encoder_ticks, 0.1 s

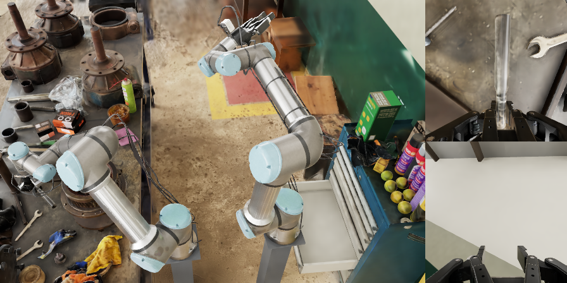R joints 105 -97 84 -50 155 -88, 485 -206 1403, 42 -83 37, -87 -25 43, 56. L joints 140 -55 92 -137 -92 12, 360 832 703, 14 10 -98, -62 79 -1, 20. Camera -790 202 2138, 67 -10 -73, -15 -99 0
3241,944,3004,1482,3811,1052,56,3636,1423,3095,492,997,2179,20

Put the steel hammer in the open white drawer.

3241,944,3004,1482,3811,1052,56,3575,1362,3088,561,1004,2119,0
